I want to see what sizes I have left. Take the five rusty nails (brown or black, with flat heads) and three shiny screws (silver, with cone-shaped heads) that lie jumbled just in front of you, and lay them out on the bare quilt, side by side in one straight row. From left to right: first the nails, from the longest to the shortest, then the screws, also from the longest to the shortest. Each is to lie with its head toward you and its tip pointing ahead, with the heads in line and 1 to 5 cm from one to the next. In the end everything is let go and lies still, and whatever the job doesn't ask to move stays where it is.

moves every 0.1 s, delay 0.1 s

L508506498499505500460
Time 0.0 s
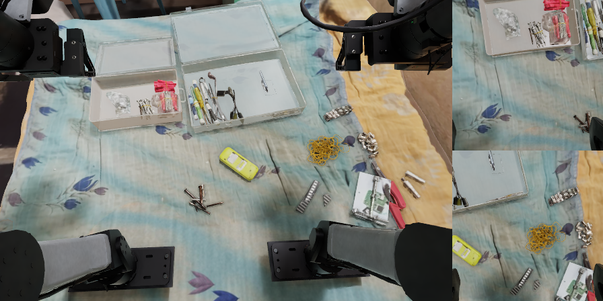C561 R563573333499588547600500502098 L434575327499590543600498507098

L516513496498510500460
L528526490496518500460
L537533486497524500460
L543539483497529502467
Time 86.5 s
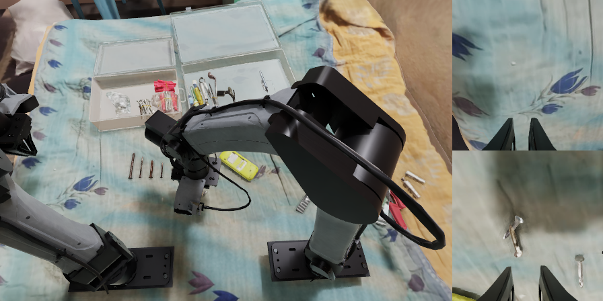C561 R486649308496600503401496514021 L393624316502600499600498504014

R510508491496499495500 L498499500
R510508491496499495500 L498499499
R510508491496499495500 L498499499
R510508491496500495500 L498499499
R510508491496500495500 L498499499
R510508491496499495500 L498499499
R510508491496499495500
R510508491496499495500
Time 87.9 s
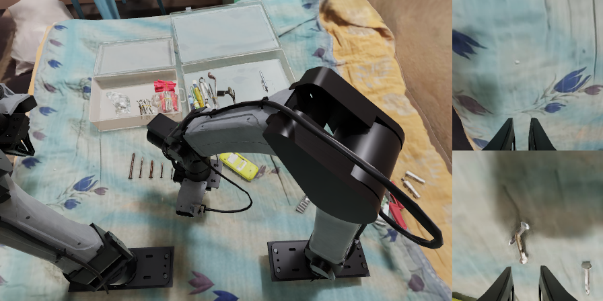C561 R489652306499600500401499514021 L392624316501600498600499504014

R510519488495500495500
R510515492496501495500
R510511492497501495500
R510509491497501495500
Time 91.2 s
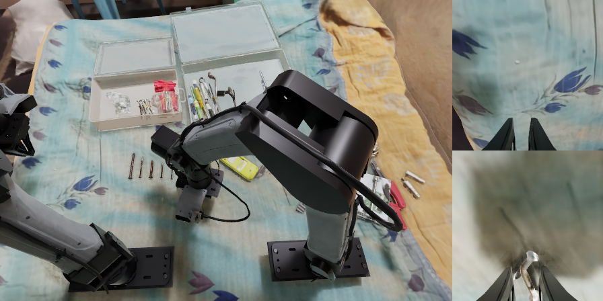C561 R489659305500600499403500524021 L392624316501600498600499504014

R510504492497500495500
R508503493497500496500
R508503493497500496500
R508503493498500496500
R508503493498500496500
R508503493497500496500
R508503493497500496500
R508503493498500496500
R508503493498500496500
R508503493497500496500
R508503493497500496500
R507498494498500496500
R506493495498500496500
R506495496497500496500
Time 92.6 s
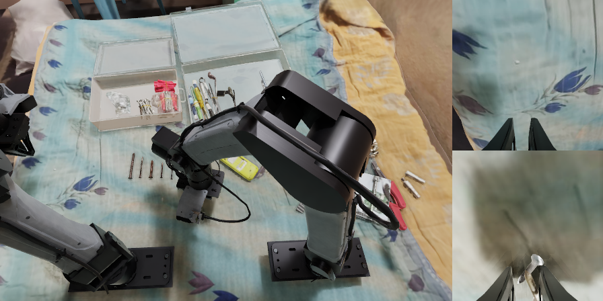C561 R490660305502600498403502524021 L392624316501600498600499504014

R502496499
R499497501
R498499502
hold
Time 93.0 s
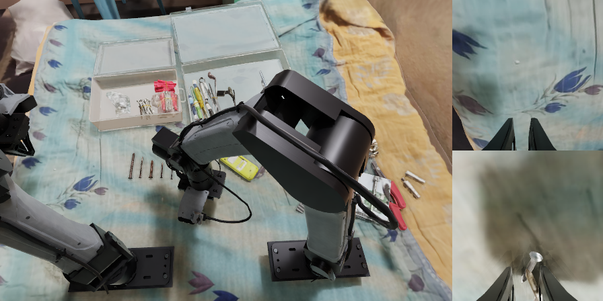C561 R491660304504600497403505524021 L392624316501600498600499504014

R498499501
R498498501
R498498501
R498498502
R498498502
R498498502
R498498501
R498498501
R498498501
R498498501
R498498501
R498498501
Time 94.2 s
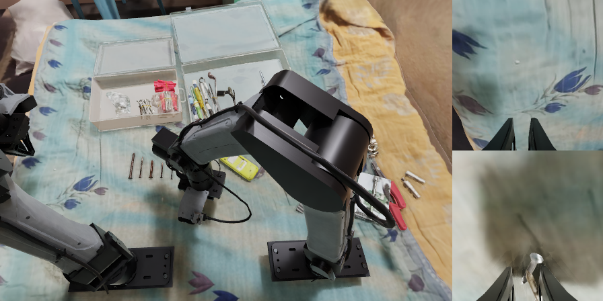C561 R491660304505600496403505524021 L392624316501600498600499504014

hold
hold
hold
hold
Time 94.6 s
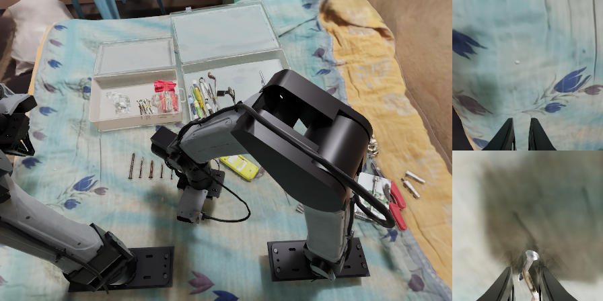C561 R490659304505600496403506524021 L392624316501600498600499504014

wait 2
R500497504
R500495508
R499496511
R500499512
R502503507
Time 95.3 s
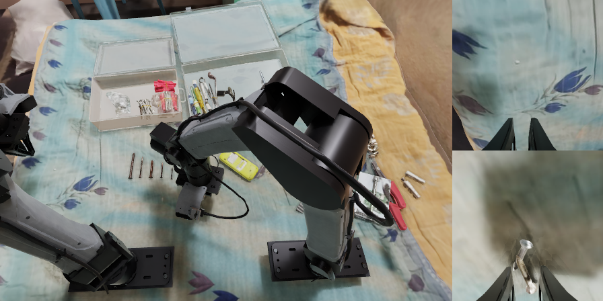C561 R489658307504600497403505525021 L392624316501600498600499504014

R503505502
R502504500
R502502500
R501502501
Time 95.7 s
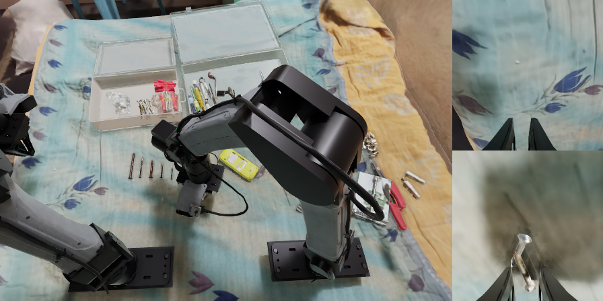C561 R490659308505600496403506524021 L392624316501600498600499504014

hold
hold
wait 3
R501501501501499501480
R501501500501500501480
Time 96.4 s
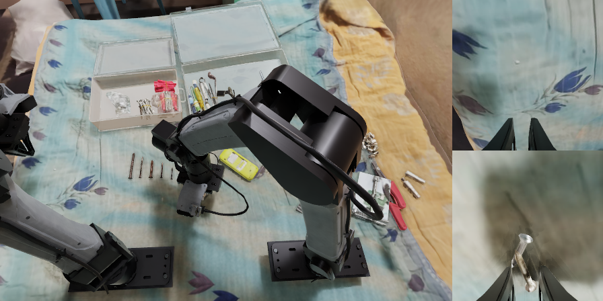C561 R490659308505600496403506523008 L392624316501600499600499504014

R501501500501500500493
hold
hold
hold
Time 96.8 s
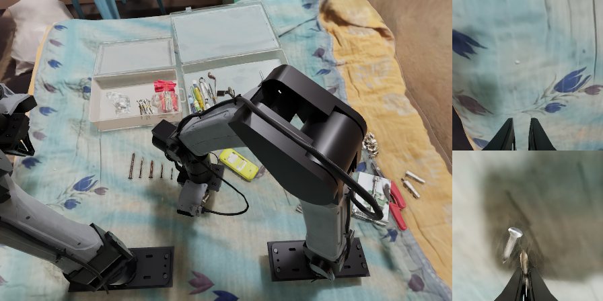C561 R490659308505600496403506523006 L392624316501600499600499504014

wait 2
R499491501501500501496
R497481503502500502496
R498471502
R499462501
R498461501500509501496
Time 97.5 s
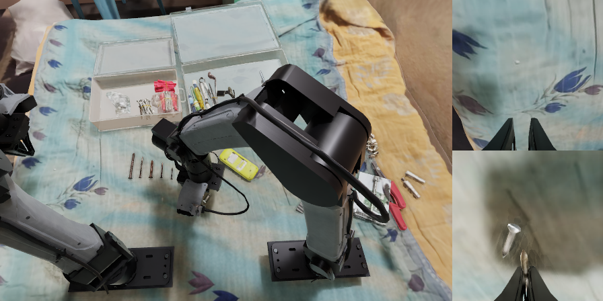C561 R490656308504600497403504523006 L392624316501600499600499504014

R497463502499518501496
R497476503499535499496
R498486504499548499496
R495490506500562499496
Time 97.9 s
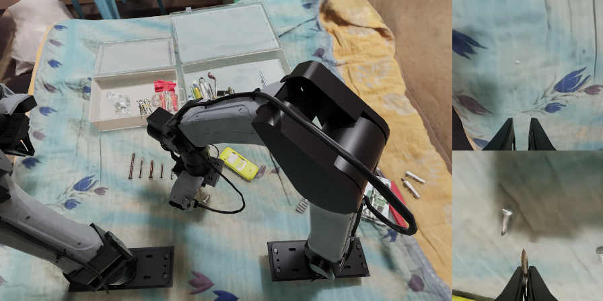C561 R489650309503600497411504545005 L392624316501600499600499504014

R492491509500571499496
R489492510500577499496
R489494510500580498496
R490496509499581497496
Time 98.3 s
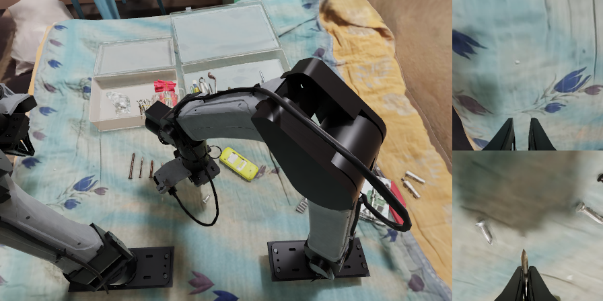C561 R487649312502600498458503591005 L392624316501600499600499504014

R490496510499582497496
R490495511499583497496
R490495511499583497496
R489494511499583498496
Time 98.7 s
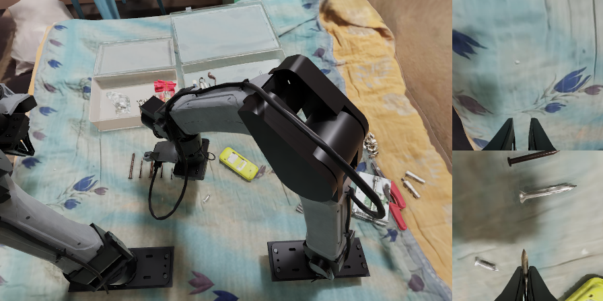C561 R484649315503600496533503594005 L392624316501600499600499504014

R489494510498583498496
R489495510498579498496
R489495511498574498496
R490500510498561499496
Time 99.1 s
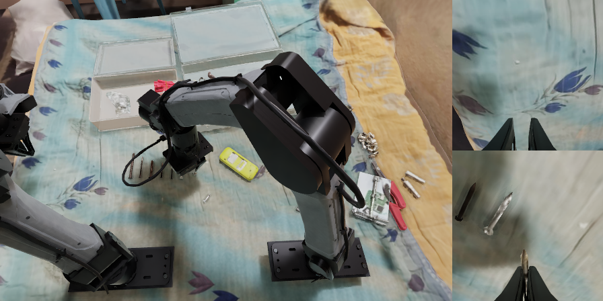C561 R481649318501600494588502547005 L392624316501600499600499504014

R491505508498550500496
R494512506499535500496
R493517507500524501496
R494518506501514501496
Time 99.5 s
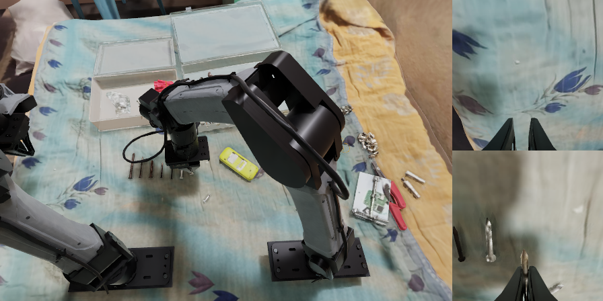C561 R480652319500600492599501510005 L392624316501600499600499504014

R497518505501509501496
R498514504501504500496
R498509504502502500496
R498505505
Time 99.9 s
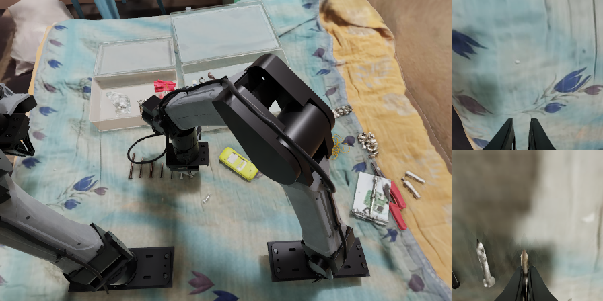C561 R480657319500600491600501506005 L392624316501600499600499504014

R498502504
R498501503
R499501503
R499501502
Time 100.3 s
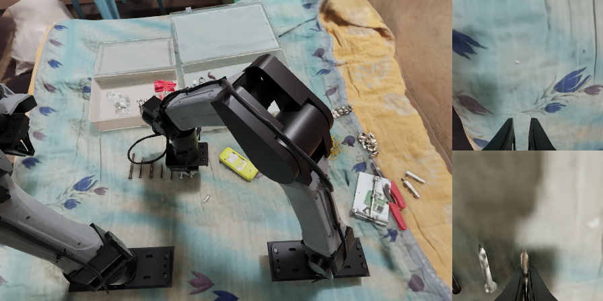C561 R480657320499600492600501506005 L392624316501600499600499504014

R499501502
R499501502
R499501502
R499501502
R499501502
R499500502
R499499502
R499499503
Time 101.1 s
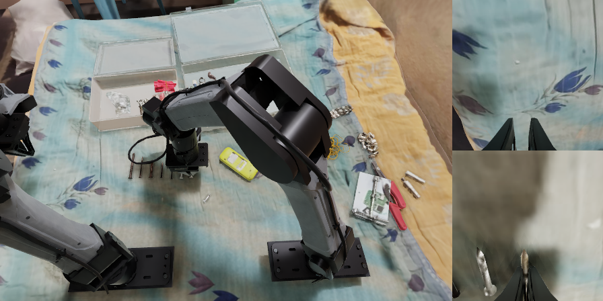C561 R480658319500600492600501504005 L392624316501600499600499504014

R499499503
R499498503501500500514
R499498502501499500514
R499498502501499500511
R499498502
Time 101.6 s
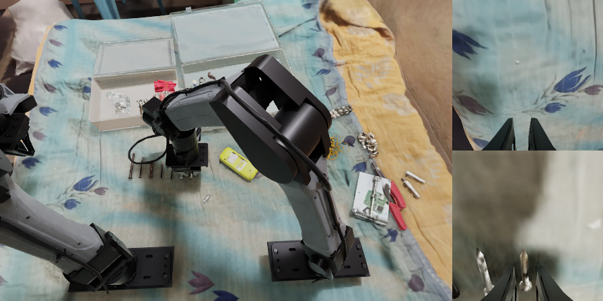C561 R480658319500600492600501504018 L392624316501600499600499504014

R499498502
R499498503
R497487504502500501500
R496476505
R496467505
R498460504
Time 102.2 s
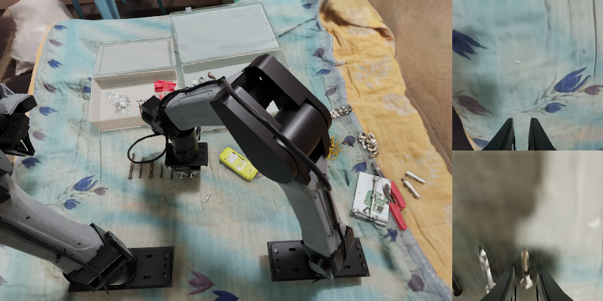C561 R479656320500600492600501504018 L392624316501600499600499504014

R505461495503506500500
R512464488504512499500
R518473478504523499500
R523484468504532498500
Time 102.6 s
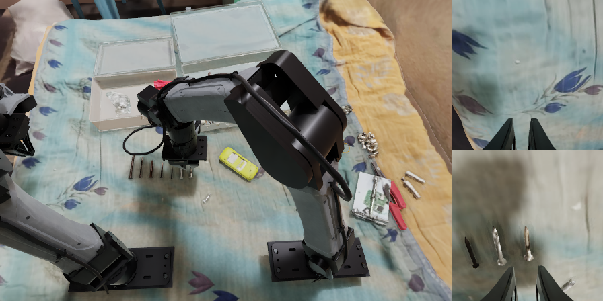C561 R481648319499600495600501495018 L392624316501600499600499504014

R525491463504538498500
R522492465506542500500
R516490475507538501500
R510490483507533502500
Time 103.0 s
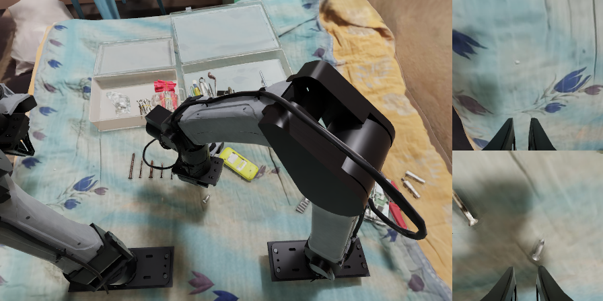C561 R490647306502600495594496465018 L392624316501600499600499504014

R503493493506523502500
R502498497505516502500
R500505500504509502500
R500511501504505502500
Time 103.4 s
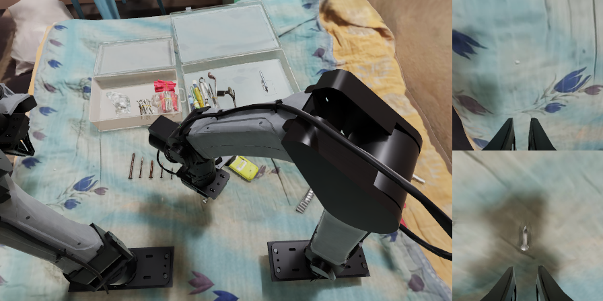C561 R492648303501600498583498444018 L392624316501600499600499504014

R499512501503503502500
R499512501503501501500
R500510500501500500500
R500508499500499500500
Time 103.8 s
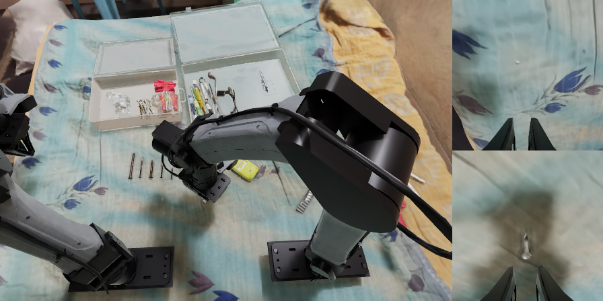C561 R492651303500600499582500442018 L392624316501600499600499504014

R501504498
R502502498
R503502497
R503501497
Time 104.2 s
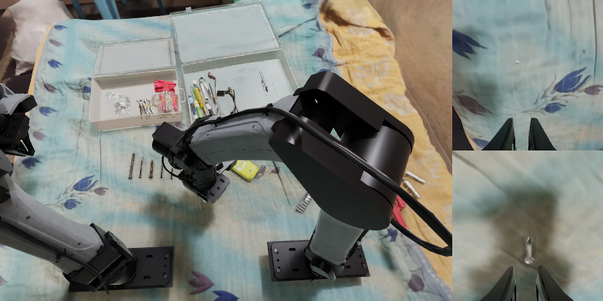C561 R491652303499600499582500442018 L392624316501600499600499504014

R502501497
R502501498
R502501498
R502501498
R502501497
R502500497
R502500498
R502500498
R502500498
R501503497
R499506496
R499511496
R499515496
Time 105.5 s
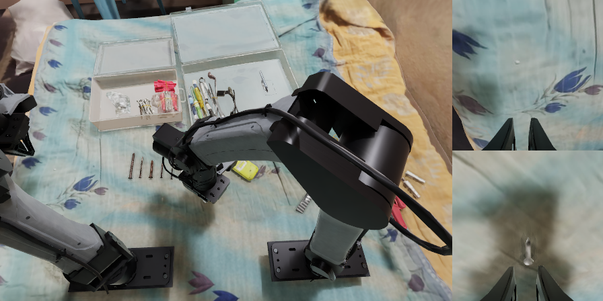C561 R491654303500600499582500443018 L392624316501600499600499504014

R499515497
R499514499
R498511500
R498510499
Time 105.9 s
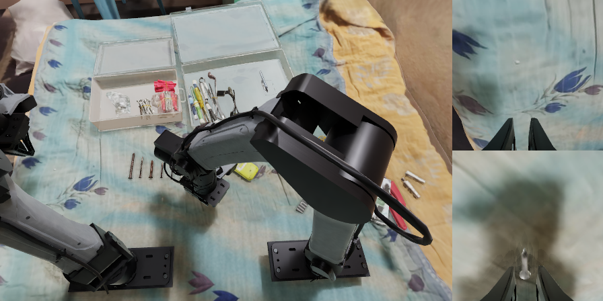C561 R492658302500600499582499443018 L392624316501600499600499504014

R499508500
R500507500
R501504500
R501503499
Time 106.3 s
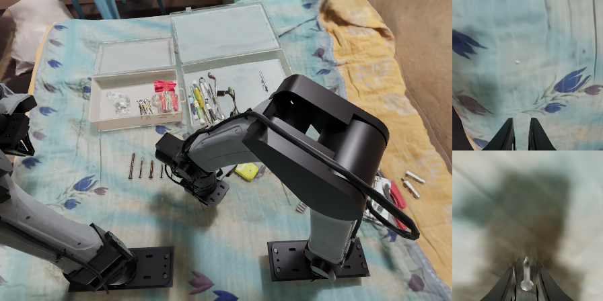C561 R491660302500600499582500443018 L392624316501600499600499504014

hold
hold
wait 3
R501501499500500500483
R501501500500500500483
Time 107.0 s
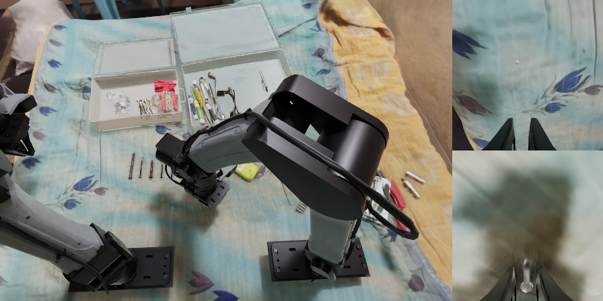C561 R491660302499600500582501443007 L392624316501600499600499504014

R502501499500500499494
R503501498
R502501499
R503501499
R503501498
R502501498
R500491500500500500496
R499481501
R499472500
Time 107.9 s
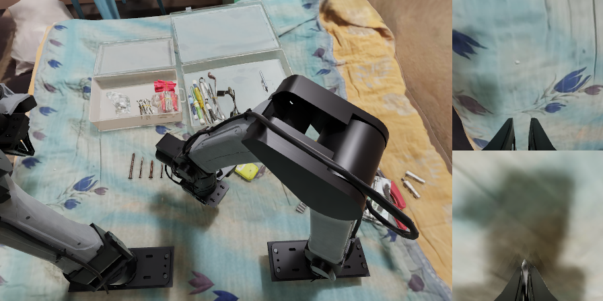C561 R491660302499600499582500443006 L392624316501600499600499504014

R500463500
R497460507501494501496
R497461512500488501496
R497473522500477499496
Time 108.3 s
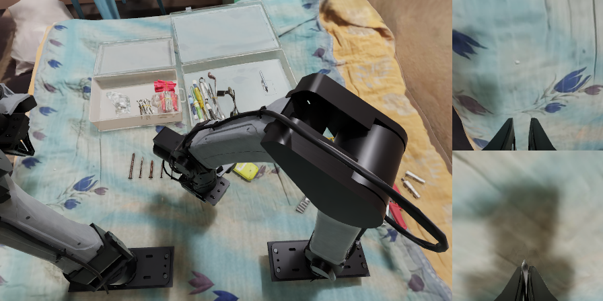C561 R490653303499600500584500446006 L392624316501600499600499504013

R496482530499467499496
R494489535500460499496
R493494536500456498496
R494500530500460499496
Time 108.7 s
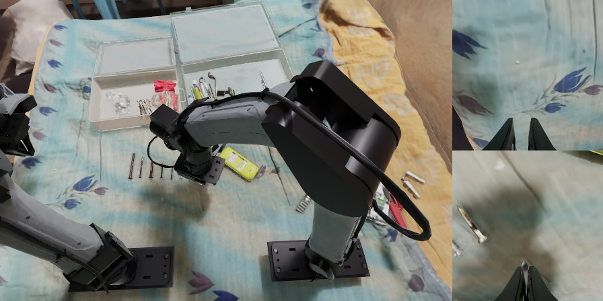C561 R488650313499600500596501474006 L392624316501600499600499504013

R493503525500466499496
R496510517500475500496
R496514512501483500496
R497514509501489501496
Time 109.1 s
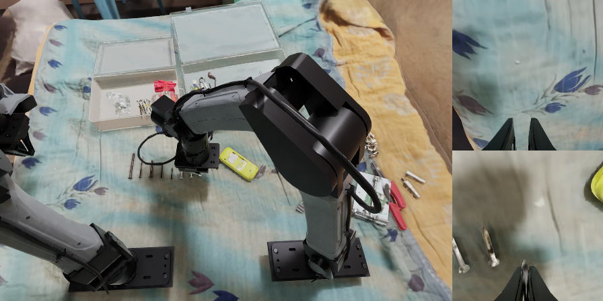C561 R487654318501600498600499500006 L392624316501600499600499504013

R497513507501494501496
R498510505501497501496
R499507503
R499503503
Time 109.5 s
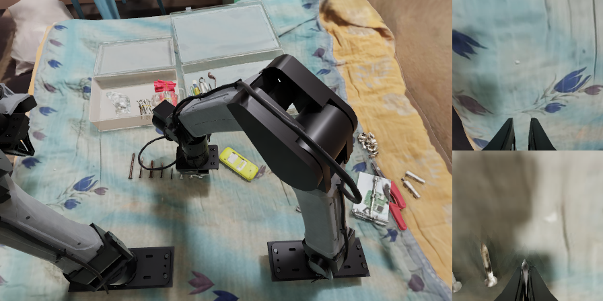C561 R487658319500600499600500504006 L392624316501600499600499504013

R499500503
R499499503
R499499503
R500499502
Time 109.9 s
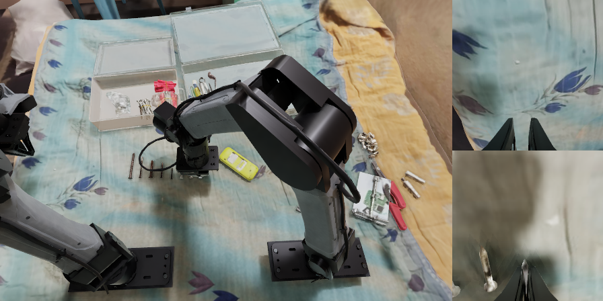C561 R486658319500600499600500505006 L392624316501600499600499504013

R500499502
R500499502
R500499502
R500499502
R500499502
R500499502
R500499502
R500499502
R500499502500500500514
R500499502500501500512
R499499502500501500509
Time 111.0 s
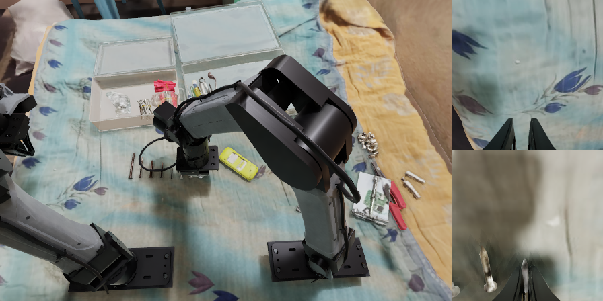C561 R486658319500600499600500505017 L392624316501600499600499504013

R499499502
R499498502
R499498502
R497487503
R496476504501501502500
R496467504
